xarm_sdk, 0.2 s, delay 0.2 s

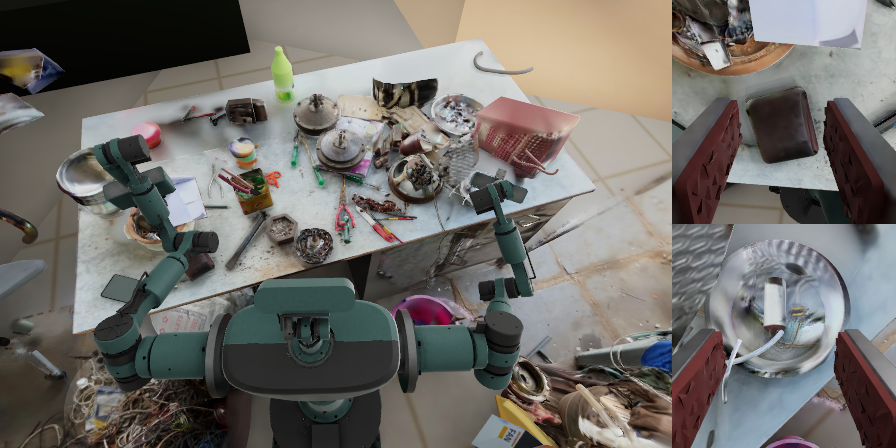R 541 -572 186, 57 -28 -77, -45 -90 -1, 39. L 445 466 269, 15 2 -99, 37 -93 4, 29. Camera -138 -47 1189, 48 -1 -88, -2 -100 0
right.set_servo_cartesian([541.0, -571.5, 186.2, -179.4, -39.4, -26.8])
right.set_gripper_position(389)
left.set_servo_cartesian([444.8, 465.8, 269.3, 178.0, -8.3, 22.1])
left.set_gripper_position(285)

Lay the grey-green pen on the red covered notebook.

right.set_servo_cartesian([541.0, -571.5, 186.1, -179.4, -39.4, -26.8])
right.set_gripper_position(376)
left.set_servo_cartesian([447.8, 462.4, 274.0, 178.4, -8.4, 20.9])
left.set_gripper_position(282)
